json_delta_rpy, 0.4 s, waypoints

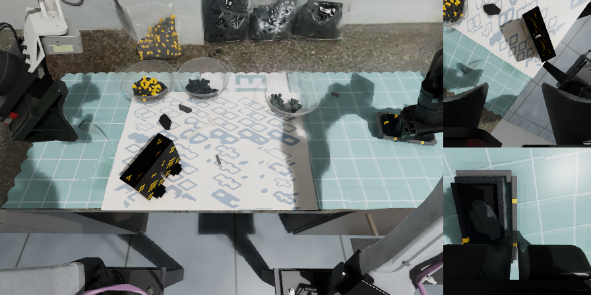R 356 -500 33, -11 -48 -87, -98 17 3, 6. L 271 262 252, 26 -42 -87, -84 -54 1, 86. Camera 54 -7 550, 46 1 -89, 1 -100 -1

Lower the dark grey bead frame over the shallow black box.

{"right": {"position": {"x": 1.7, "y": -2.1, "z": -11.7}, "rotation": {"roll": -0.1, "pitch": 0.1, "yaw": -0.1}, "grip": 0.00}, "left": {"position": {"x": 0.3, "y": 0.0, "z": 0.5}, "rotation": {"roll": -0.3, "pitch": -0.3, "yaw": 0.0}, "grip": 1.00}}
